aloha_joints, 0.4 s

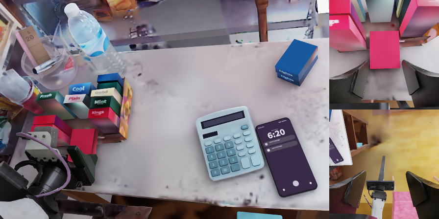R joints -12 86 109 -86 -6 -10, 280 -356 313, 46 1 -89, -1 -100 -2, 87. L joints 53 79 7 33 45 28, 232 441 23, 89 2 -45, 4 -100 3, 71. Camera 5 2 699, 44 31 -84, 14 -95 -27
[0.931, 1.375, 0.126, 0.568, 0.783, 0.489, 0.82, -0.207, 1.508, 1.909, -1.507, -0.109, -0.168, 1.00]

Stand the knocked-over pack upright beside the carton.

[0.933, 1.414, 0.121, 0.627, 0.791, 0.494, 0.83, -0.207, 1.508, 1.909, -1.507, -0.109, -0.168, 1.00]
